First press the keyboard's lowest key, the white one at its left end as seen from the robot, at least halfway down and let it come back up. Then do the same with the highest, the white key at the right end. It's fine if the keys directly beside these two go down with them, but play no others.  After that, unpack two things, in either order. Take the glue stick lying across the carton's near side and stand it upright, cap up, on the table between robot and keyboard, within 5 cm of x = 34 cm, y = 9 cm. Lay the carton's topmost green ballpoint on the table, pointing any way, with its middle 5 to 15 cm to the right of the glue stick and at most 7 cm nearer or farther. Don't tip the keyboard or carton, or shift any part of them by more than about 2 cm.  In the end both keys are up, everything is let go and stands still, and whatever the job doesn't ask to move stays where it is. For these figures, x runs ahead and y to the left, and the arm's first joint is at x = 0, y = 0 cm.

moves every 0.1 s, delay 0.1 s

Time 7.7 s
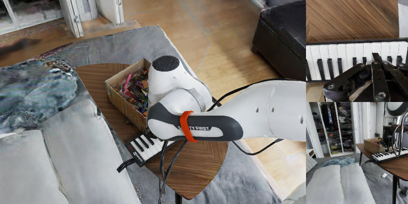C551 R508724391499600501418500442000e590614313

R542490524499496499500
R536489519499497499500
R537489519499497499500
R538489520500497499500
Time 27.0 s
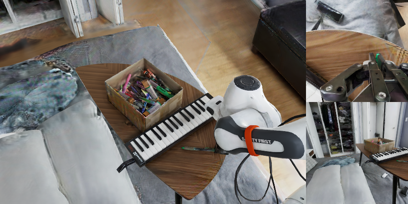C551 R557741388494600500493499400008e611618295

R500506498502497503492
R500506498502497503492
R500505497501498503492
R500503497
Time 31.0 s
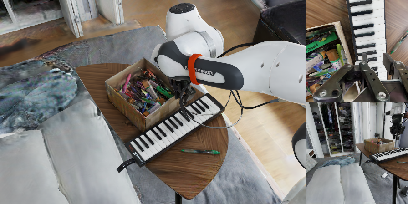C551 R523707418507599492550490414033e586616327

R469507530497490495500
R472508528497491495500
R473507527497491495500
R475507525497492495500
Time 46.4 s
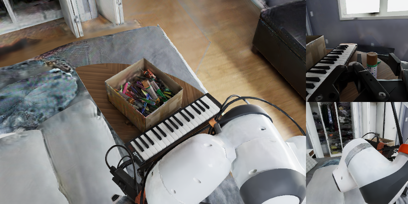C551 R518715361566501575575503434050e549628320

R504480498499500497500
R506481499499500497500
R506481499499500497500
R506481499499500497500
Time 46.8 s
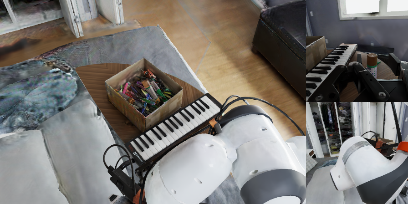C551 R518713361567501575574502433050e549628319

R505484499
R505489500
R505495501
R505499502
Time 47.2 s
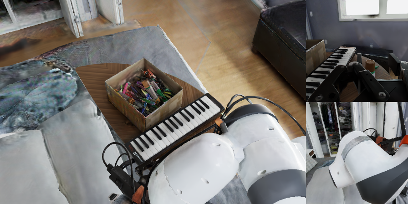C551 R518709360567501574574500433050e551626318

R503502502
R501503502
R499503502
R498503501
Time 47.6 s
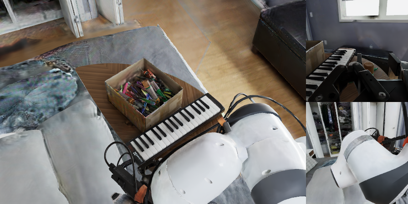C551 R520708360567500574574500433050e552626318

R497503501
R497503500
R497503500
R497503501
R498502501
R498502501
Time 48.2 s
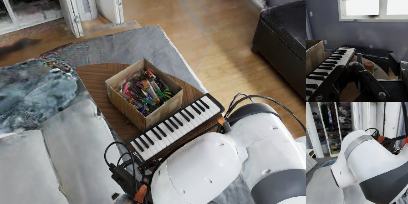C551 R519709360567500574574500433050e552626318

R498501501
hold
hold
hold
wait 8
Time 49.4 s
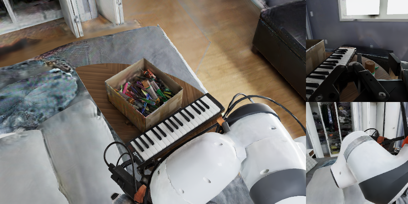C551 R519709361567501575575500433050e552626319

hold
hold
hold
hold
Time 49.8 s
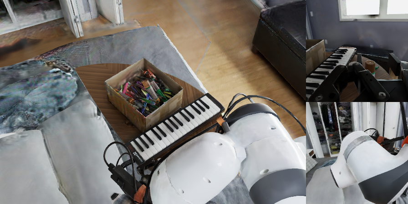C551 R519709361567501575575500433050e552626319

done
